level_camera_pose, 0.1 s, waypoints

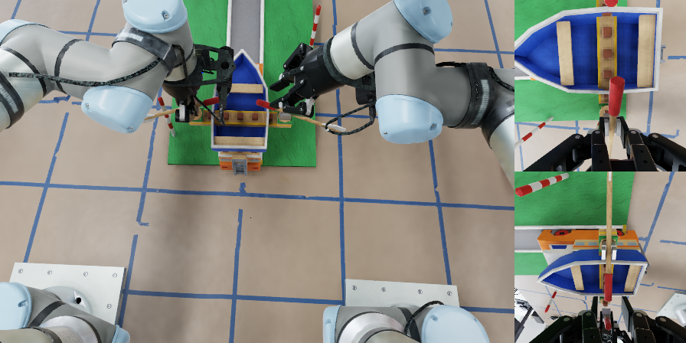R 45 624 421, -57 81 14, -3 15 -99, 33. L -124 677 431, 1 99 15, -4 15 -99, 23. Camera 900, 1 92 39, 100 -1 0
R511656355443581514497515401033 L469669358501599515496515401023

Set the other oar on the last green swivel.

R511656355443581514497515401034 L469671358501599514496514401000
